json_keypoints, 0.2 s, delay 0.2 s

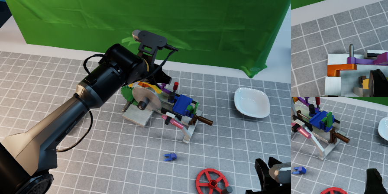R 262 -230 237, 84 16 -52, 24 -97 8, 18. L 504 38 198, 60 -20 -77, -33 -95 0, 12. Camera 93 -7 661, 57 9 -82, 16 -99 0
{"right": {"points": [161.2, -249.7, 299.5, 257.0, -211.9, 235.1, 266.0, -248.3, 238.1]}, "left": {"points": [432.0, 62.5, 291.0, 498.7, 23.1, 198.0, 509.0, 53.0, 198.1]}}

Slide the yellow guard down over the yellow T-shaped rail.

{"right": {"points": [161.2, -249.7, 299.5, 257.0, -211.8, 235.1, 265.9, -248.2, 238.0]}, "left": {"points": [434.1, 61.7, 288.0, 501.2, 27.0, 194.3, 507.8, 45.9, 194.1]}}
